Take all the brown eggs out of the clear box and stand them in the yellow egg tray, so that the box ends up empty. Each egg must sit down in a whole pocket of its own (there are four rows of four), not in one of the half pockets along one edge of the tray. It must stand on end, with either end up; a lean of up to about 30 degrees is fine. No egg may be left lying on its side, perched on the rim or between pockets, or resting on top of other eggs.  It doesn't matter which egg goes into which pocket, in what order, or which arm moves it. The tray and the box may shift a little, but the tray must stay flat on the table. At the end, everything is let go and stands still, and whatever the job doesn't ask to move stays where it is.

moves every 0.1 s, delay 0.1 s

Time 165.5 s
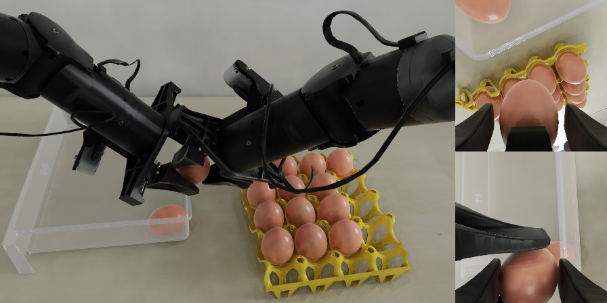C541 R484583334435568532574567508043 L486583333564576512517470594055

R517499497499500499500 L483493502500501500500
R528497495 L473491504501502501500
R539497498495505495500 L466494517505509508500
R545499500491508491500 L462497529510514513500
R553504503485513486500 L458502546515521521500
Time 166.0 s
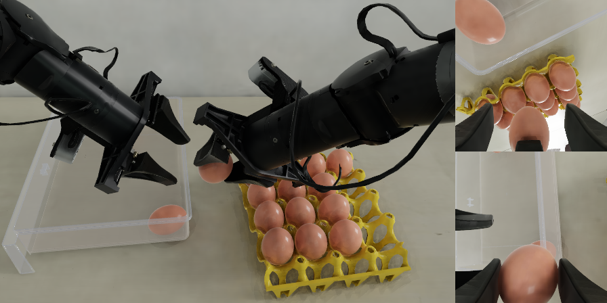C541 R494582334438571534576565503043 L478581337561578513522468592055

R560507506482517482500 L455510556518525527500
R565507509480520480500 L452513563520528531500
R569505511480522478500 L450514566520529533500
R571505511480522477500 L448514567520529534500
R572508510479522477500 L448514567520529534500
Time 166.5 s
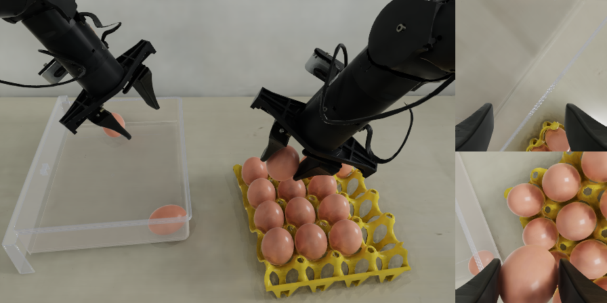C541 R515583337462589527586545474044 L462583360537591520560461569055

R566511508480521479500 L452512560518526531500
R560510506481519480500 L456511555517523528500
R544508503486514485500 L468508537511516520500
R531505501490510490500 L477505524507511513500
R518504500494505494500 L487502512504506507500
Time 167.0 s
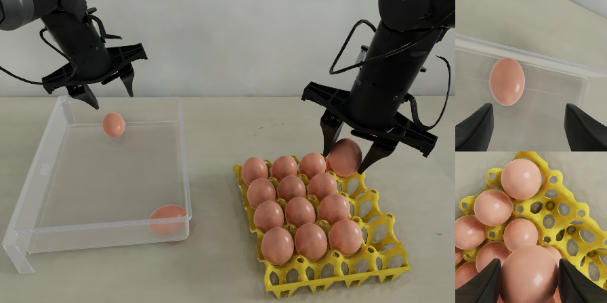C541 R538585341492599510583512445044 L445588384509593535592479534055

R511503500497503496500 L492500506502503503500
R508503500498502497500 L495499504
R508503500498502497500 L496500503
R507503500498502497500 L496500503
R507503500498502498500 L496500502
